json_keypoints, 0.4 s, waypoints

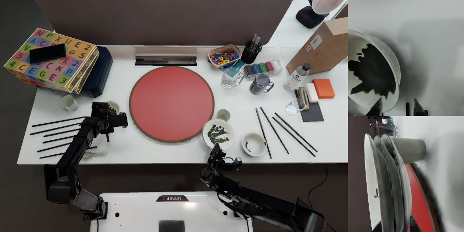R 248 -203 104, 92 -18 -35, -34 6 -94, 18. L 385 294 71, 42 8 -90, -89 -15 -43, 26. Camera 3 1 1024, 39 -2 -92, -2 -100 1
{"right": {"points": [137.8, -181.5, 145.3, 254.8, -204.7, 121.7, 241.7, -202.2, 85.7]}, "left": {"points": [334.5, 284.8, 179.6, 364.3, 290.4, 61.2, 405.5, 297.4, 81.0]}}

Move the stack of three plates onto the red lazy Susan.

{"right": {"points": [221.0, -117.3, 150.4, 334.4, -139.3, 116.4, 327.2, -138.3, 97.8]}, "left": {"points": [334.6, 284.8, 179.7, 364.3, 290.4, 61.3, 405.6, 297.5, 81.1]}}
